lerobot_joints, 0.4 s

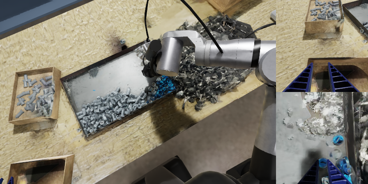R joints 65 -156 -68 -93 -103 55 -35, 472 -223 15, 28 -2 -96, -9 -100 0, 17. L joints 45 67 59 -123 109 50 117, 349 411 141, 77 -31 -56, -39 -92 -1, 30. Camera 235 3 757, 25 -15 -96, -50 -87 1
{"right_j1.pos": 64.7, "right_j2.pos": -156.5, "right_j3.pos": -67.7, "right_j4.pos": -92.5, "right_j5.pos": -103.2, "right_j6.pos": 55.4, "right_j7.pos": -34.9, "right_grip.pos": 16, "left_j1.pos": 45.4, "left_j2.pos": 67.0, "left_j3.pos": 58.9, "left_j4.pos": -123.0, "left_j5.pos": 109.0, "left_j6.pos": 49.6, "left_j7.pos": 117.1, "left_grip.pos": 29}

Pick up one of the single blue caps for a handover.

{"right_j1.pos": 63.8, "right_j2.pos": -156.3, "right_j3.pos": -68.1, "right_j4.pos": -92.0, "right_j5.pos": -104.2, "right_j6.pos": 57.0, "right_j7.pos": -35.9, "right_grip.pos": 0, "left_j1.pos": 45.4, "left_j2.pos": 67.0, "left_j3.pos": 58.9, "left_j4.pos": -123.0, "left_j5.pos": 109.0, "left_j6.pos": 49.6, "left_j7.pos": 117.1, "left_grip.pos": 29}
